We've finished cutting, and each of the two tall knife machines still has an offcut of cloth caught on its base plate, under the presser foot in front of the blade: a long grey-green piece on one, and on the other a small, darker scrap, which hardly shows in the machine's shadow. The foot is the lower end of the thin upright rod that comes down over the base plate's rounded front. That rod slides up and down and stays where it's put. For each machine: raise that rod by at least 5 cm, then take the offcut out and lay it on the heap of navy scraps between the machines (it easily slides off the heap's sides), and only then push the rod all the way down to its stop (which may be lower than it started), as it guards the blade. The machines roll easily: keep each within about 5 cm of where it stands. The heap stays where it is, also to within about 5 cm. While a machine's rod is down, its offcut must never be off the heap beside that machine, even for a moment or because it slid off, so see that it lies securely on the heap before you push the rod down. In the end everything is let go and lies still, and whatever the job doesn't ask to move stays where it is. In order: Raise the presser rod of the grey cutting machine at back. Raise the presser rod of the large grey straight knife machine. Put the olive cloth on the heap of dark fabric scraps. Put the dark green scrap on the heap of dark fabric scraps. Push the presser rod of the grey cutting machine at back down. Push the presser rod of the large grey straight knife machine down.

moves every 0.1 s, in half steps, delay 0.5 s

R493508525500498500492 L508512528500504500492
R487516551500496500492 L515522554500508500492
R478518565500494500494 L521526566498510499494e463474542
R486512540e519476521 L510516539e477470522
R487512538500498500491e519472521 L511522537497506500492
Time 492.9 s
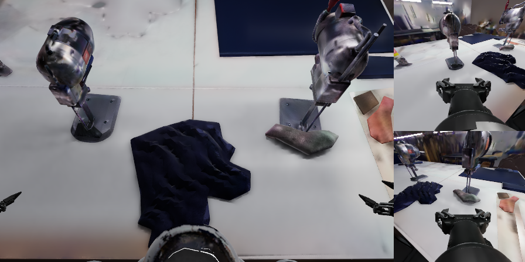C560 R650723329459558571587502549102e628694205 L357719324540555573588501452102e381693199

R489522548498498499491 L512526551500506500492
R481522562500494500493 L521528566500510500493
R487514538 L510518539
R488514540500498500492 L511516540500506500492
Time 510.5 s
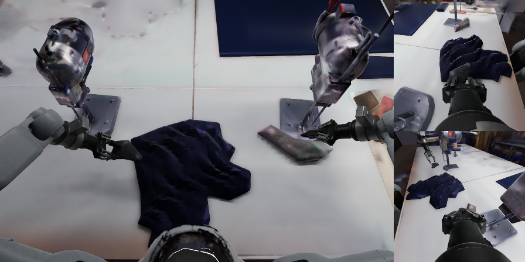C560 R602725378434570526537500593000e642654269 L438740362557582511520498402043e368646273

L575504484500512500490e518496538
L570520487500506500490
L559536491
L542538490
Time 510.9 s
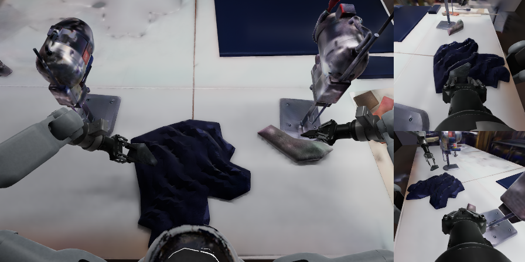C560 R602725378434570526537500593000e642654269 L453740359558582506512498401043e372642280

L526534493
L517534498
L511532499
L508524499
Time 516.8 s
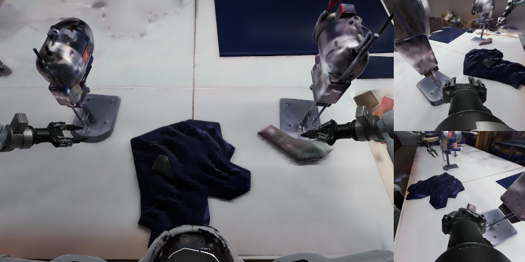C560 R602725378434570526537500593000e642654269 L398732378566562543554500416050e362664259

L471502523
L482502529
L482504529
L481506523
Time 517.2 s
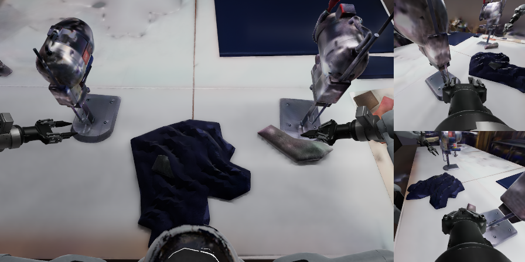C560 R602725378434570526537500593000e642654269 L388730383565557550562499421049e362663261

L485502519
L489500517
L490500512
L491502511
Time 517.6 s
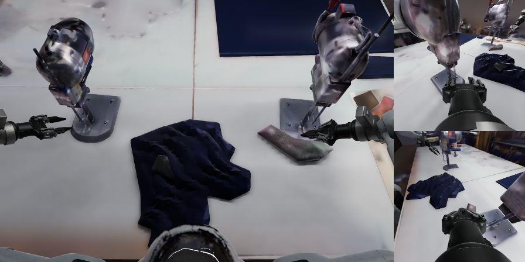C560 R602725378434570526537500593000e642654269 L382730388564556552564498423049e364660266

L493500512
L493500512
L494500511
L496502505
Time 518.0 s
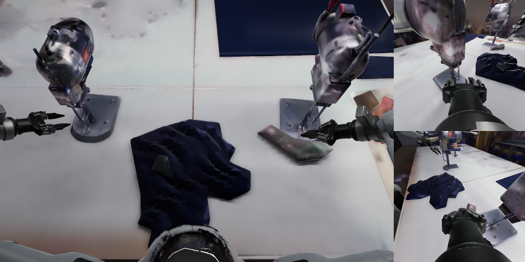C560 R602725378434570526537500593000e642654269 L380730392564557552564498424049e365658272

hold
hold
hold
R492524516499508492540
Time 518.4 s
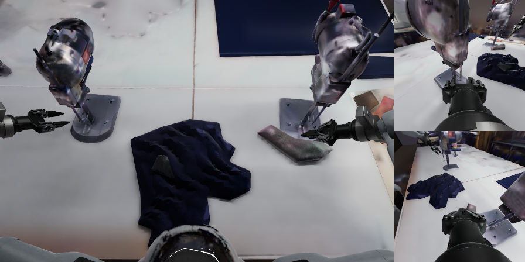C560 R602725378434570526537500593000e642654269 L379730394564557552564498424049e366658276

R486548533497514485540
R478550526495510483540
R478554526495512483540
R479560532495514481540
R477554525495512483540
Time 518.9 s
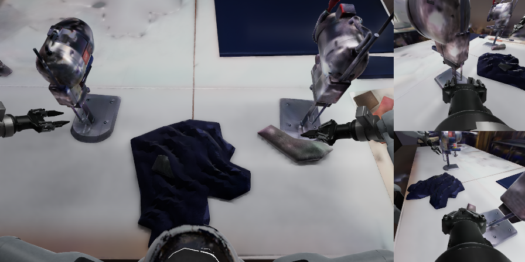C560 R603725379435571528539499592003e642654270 L379731394564557552565498424049e366658276

R478554526497512482536
R480554530497512482523
R476550527495510483511
R485528516498506490500
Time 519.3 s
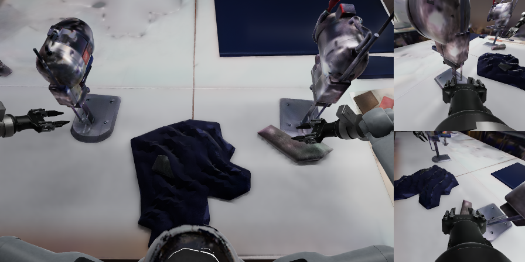C560 R600735386448579533548496588057e641652274 L379731394564557552565498424049e366658276

R487524510498504493500
R490524515499506494500
R487524515499504494500
R490520512499502494500
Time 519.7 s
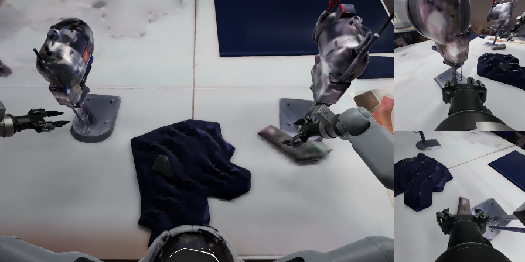C560 R597746392462585535556491582099e638649281 L379731394564557552565498424049e366658276

R491516511498502496500
R494512511498502496500
R497510510
R494510511500502497500
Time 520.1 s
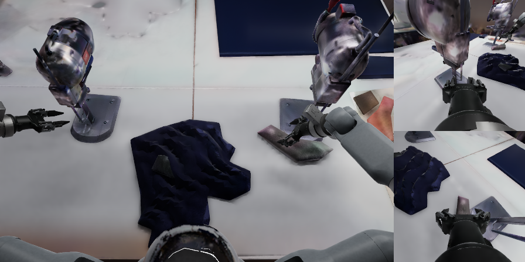C560 R595751395468588536559489580101e635648287 L379731394564557552565498424049e366658276

R495510509500504497500e485486519
R494510508e485484519
R499506504
hold
